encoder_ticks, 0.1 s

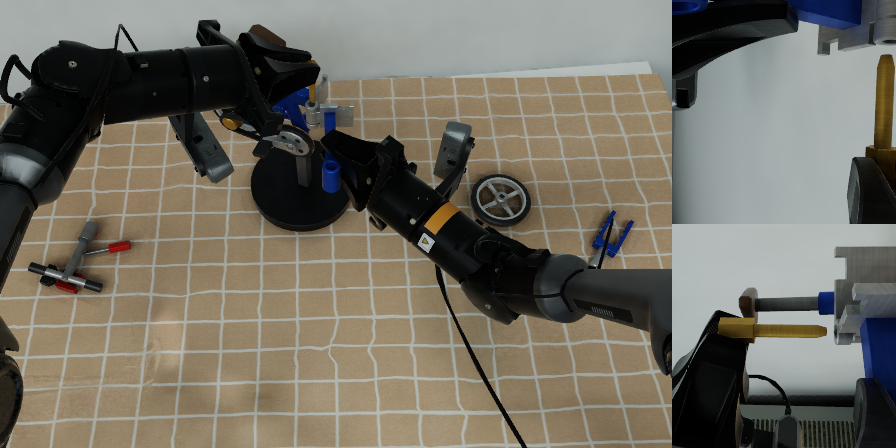R joints 28 108 -47 -12 -57 96, 420 -26 198, 77 63 0, 0 0 -100, 18. L joints -13 113 -100 -70 52 -98, 463 3 275, 34 -86 -37, 92 38 -3, 13. Camera 12 26 776, 48 -6 -88, -13 -99 0
2370,3273,1508,1911,1401,3145,18,1905,3332,910,1251,2645,934,13

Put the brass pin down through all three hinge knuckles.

2370,3273,1507,1910,1401,3145,0,1893,3305,967,1229,2587,961,0
